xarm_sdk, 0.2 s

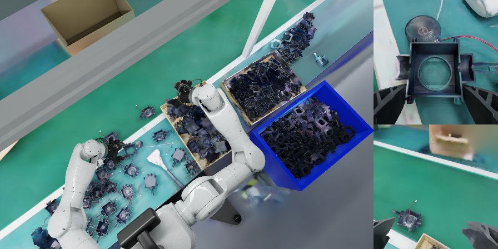R 462 -397 272, 73 33 -59, 40 -91 -1, 79. L 437 -35 24, -19 -46 -87, -93 37 1, 55. Camera 61 -172 1260, 22 -18 -96, -62 -78 0
right.set_servo_cartesian([461.7, -397.5, 271.7, -178.7, -53.5, 22.8])
right.set_gripper_position(850)
left.set_servo_cartesian([437.3, -34.9, 24.3, 179.5, -30.0, -111.7])
left.set_gripper_position(591)

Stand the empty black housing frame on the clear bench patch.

right.set_servo_cartesian([461.7, -397.4, 272.0, -178.6, -53.7, 22.7])
left.set_servo_cartesian([435.9, -34.1, 62.5, 179.9, -30.1, -111.9])
left.set_gripper_position(147)
